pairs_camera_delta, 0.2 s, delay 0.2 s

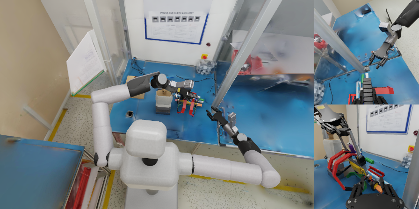R 360 36 1176, -59 -69 42, 81 -50 32, 38. L 215 -57 1095, 79 28 54, -22 96 -18, 22. Camera 1173, 1 -52 -85

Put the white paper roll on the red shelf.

R: rotation rx=-0.1 ry=+0.0 rz=+0.0 grip=+1 | L: position x=+1 y=-9 z=-12 rotation rx=-9.8 ry=-2.2 rz=+1.2 grip=-22
